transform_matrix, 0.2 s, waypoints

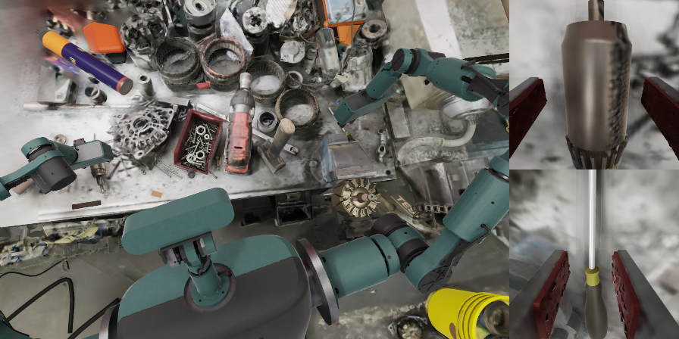R 582 -485 44, -10 15 -98, 17 -97 -17, 25. L 697 250 28, 14 -1 -99, -4 -100 0, 58. Base. Head 0 51. Camera 362 -73 932, 18 -11 -98, -32 -95 5
right matrix: 0.981 0.169 -0.096 0.582 0.183 -0.971 0.154 -0.485 -0.067 -0.169 -0.983 0.044; gripper: 0.025
left matrix: 0.989 -0.038 0.143 0.697 -0.038 -0.999 -0.005 0.250 0.143 0.000 -0.990 0.028; gripper: 0.058
base: 0.000 0.000 0.000
head: 0.000 0.882

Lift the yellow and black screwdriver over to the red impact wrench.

right matrix: 0.981 0.169 -0.099 0.580 0.183 -0.971 0.155 -0.482 -0.070 -0.170 -0.983 0.027
left matrix: 0.989 -0.038 0.143 0.698 -0.038 -0.999 -0.005 0.250 0.143 0.000 -0.990 0.063
head: 0.000 0.881
